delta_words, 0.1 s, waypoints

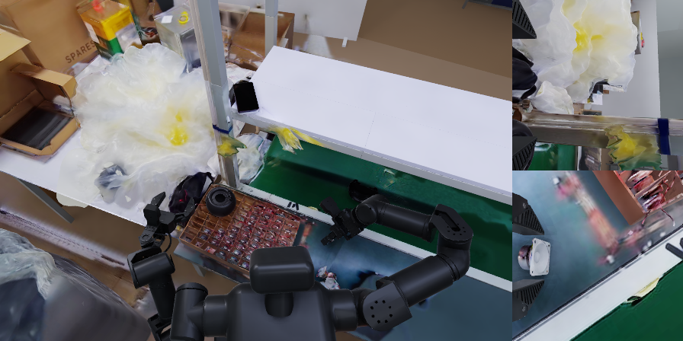R 289 1267 525, -14 98 12, 83 4 56, 56. L -323 1049 625, 21 26 94, 97 3 -23, 108. Camera 1299, -2 82 57, 100 2 0

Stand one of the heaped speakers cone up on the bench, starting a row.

R left 3 up 1 away 8 tipnear 10 tipright 8 open 1
